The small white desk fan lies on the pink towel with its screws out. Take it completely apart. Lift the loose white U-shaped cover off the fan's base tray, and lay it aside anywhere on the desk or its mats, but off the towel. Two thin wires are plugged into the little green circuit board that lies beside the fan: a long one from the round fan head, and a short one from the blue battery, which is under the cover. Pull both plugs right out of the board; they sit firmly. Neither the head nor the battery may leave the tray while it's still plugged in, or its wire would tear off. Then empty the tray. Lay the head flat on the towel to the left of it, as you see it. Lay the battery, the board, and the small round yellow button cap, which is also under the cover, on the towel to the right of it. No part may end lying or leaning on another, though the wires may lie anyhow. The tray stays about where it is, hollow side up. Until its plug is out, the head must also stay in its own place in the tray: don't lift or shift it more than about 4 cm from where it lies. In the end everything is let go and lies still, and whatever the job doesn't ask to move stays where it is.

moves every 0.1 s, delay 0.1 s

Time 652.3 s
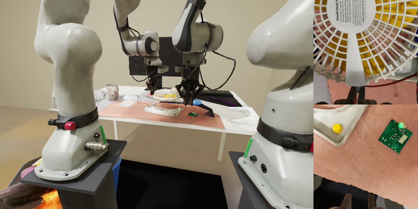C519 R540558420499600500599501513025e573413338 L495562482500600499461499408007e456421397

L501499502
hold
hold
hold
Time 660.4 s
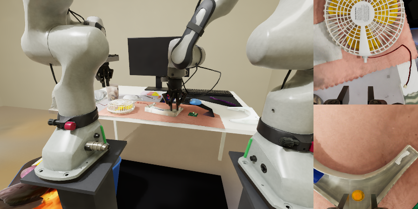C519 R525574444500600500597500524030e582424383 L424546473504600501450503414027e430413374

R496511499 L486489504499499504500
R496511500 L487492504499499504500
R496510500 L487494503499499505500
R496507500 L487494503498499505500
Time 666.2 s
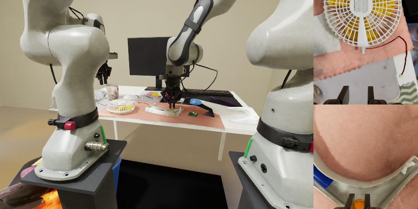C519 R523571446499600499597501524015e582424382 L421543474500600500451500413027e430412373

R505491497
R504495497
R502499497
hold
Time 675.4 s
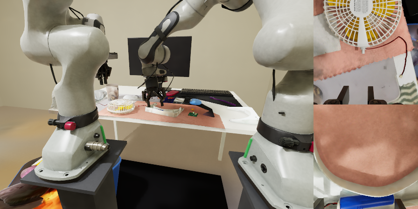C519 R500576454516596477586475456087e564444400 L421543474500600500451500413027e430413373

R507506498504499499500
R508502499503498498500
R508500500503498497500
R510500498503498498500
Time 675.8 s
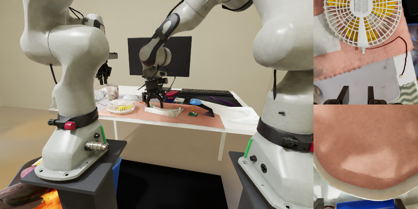C519 R500578453514597478587477455087e564444400 L421543474500600500451500413027e430413373

R513500496504498498500
R515499494504499498500
R516498493504499498500
R518496493504498498500
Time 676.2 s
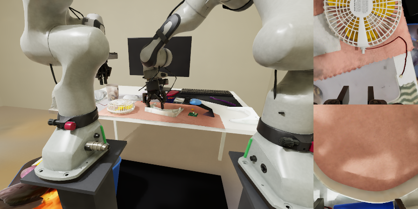C519 R500579453513597479587478455087e564444400 L421543474500600500451500413027e430413373

R519495492504498497500
R517495493504498497500
R517495493504498497500
R517495493504498498500
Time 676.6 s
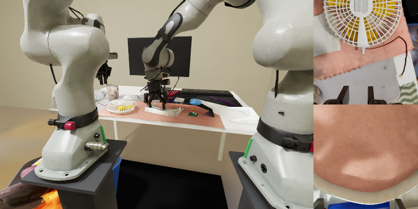C519 R502579451513597480587479455087e566442399 L421543474500600500451500413027e430413373

R516495494503499498500
R514495495503499498500
R512495496503499497500
R510495496503498497500
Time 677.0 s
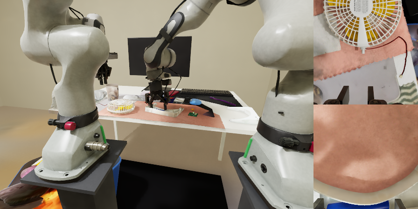C519 R504580451513597481587480455087e566440398 L421543474500600500451500413027e430413373

R509495497503498497500
R508495497503498497500
R507495497502499498500
R504495498
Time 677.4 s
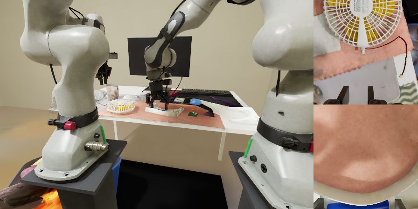C519 R506579450515597482587479456087e567440398 L421543474500600500451500413027e430413373

R502496499
R500498501
hold
R499501501
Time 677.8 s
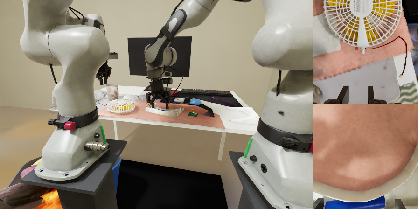C519 R507578449516597484587479456087e567438396 L421543474500600500451500413027e430413373

R499502501
R498502501
R498502500
R498502500
R498502500
R499502501
R499502501
R499502501
R499502501
R499502501
R499502501
R499502501
R499501501
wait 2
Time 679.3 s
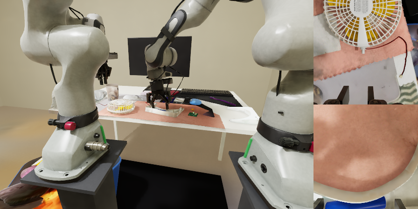C519 R507578449515597484587479456087e567438397 L421543474500600500451500413027e430413373

hold
R499501501501500502500
R500502500502500504500
R501503499503500506500
R503503496504500507500
R505502494504499507500
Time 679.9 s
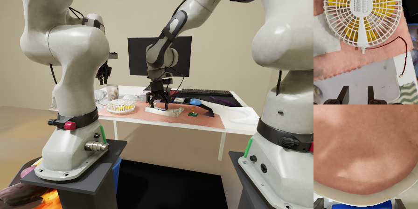C519 R506579451511598486588484454087e568438397 L421543474500600500451500413027e430413373

R507500493504499506500
R509497493504498506500
R510496492504497506500
R511495491505497506500
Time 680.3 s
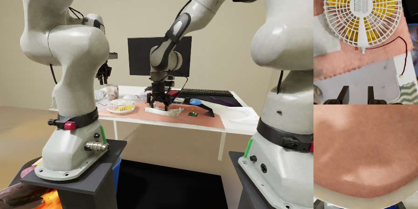C519 R505582452503599489588492453087e571438397 L421543474500600500451500413027e430413373

R512495491505498506500
R512494490504498503500
R512492490502498501500
R512492491501497499500
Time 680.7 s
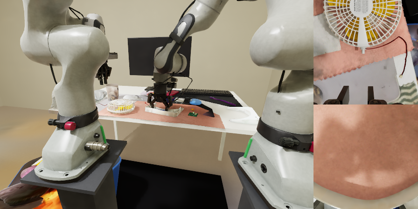C519 R505583451496600493588500453087e573437397 L421543474500600500451500413027e430413373

R511492492501497499500
R510492493501498499492
R509492494501499499492
R507493496501499499485
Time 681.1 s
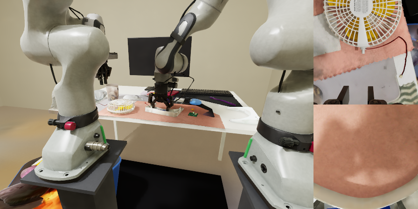C519 R506582450497600493589500454083e573436396 L421543474500600500451500413027e430413373

R504495498501500499492
R501498499500500500460
R499501500499500500460
R498502501499501501460
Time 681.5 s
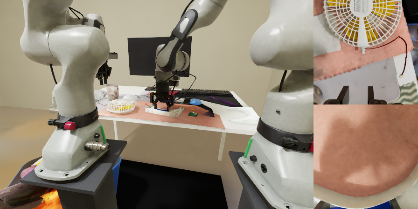C519 R508580449498600495589500455076e574433393 L421543474500600500451500413027e430413373

R498502502499501501460
R497502502499501501460
R497502501
R497502502
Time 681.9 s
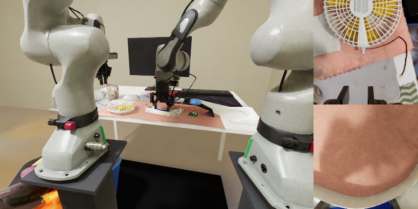C519 R508580449498600494589500455076e574433393 L421543474500600500451500413027e430413373

R497502502
R498502502
R498502502
R497502502
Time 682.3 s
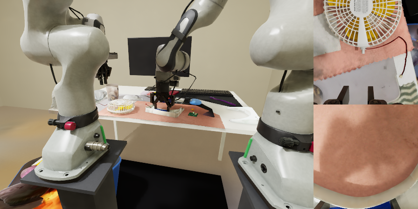C519 R508580449497600494589500454076e574433393 L421543474500600500451500413027e430413373

R497502502
R497502502
R498502501
R498502500
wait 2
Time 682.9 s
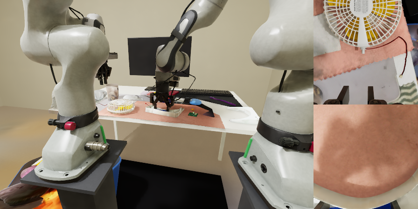C519 R508581449497600494589500454076e574434394 L421543474500600500451500413027e430413373

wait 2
R500494500
R500489500
R500479500
R501471499
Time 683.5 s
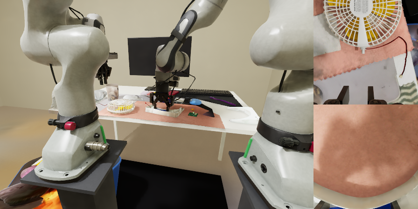C519 R507580450496600494589501454076e574434394 L421543474500600500451500413027e430413373

R504462497
R508457497
R510464496
R511474495501500497490
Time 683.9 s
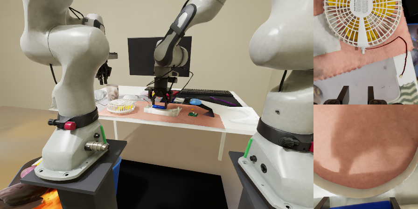C519 R505573451495600494589502455076e574431391 L421543474500600500451500413027e430413373

R511485494
R511491492
R511494492
R511494492
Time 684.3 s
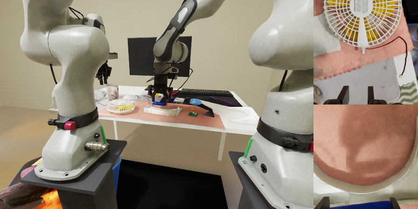C519 R505570451495600494589502455076e575429389 L421543474500600500451500413027e430413373

R510493493
R507493495
R505494497
R502497499
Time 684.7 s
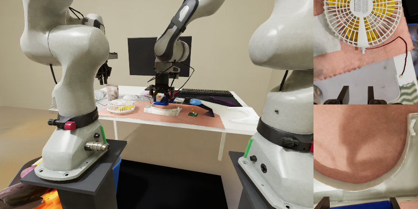C519 R507569450497600494589500455076e575428387 L421543474500600500451500413027e430413373

hold
hold
R498502501
R498502501
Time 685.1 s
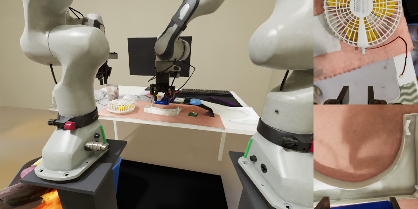C519 R508568449498600494589500455076e575427386 L421543474500600500451500413027e430412373

R498502501
R498502501
R498502501
R498502501
R498502501
R498502501
R498502501
R498502501
R498502501
R498502501
R498501502
R498500502
R498500503
R498500502
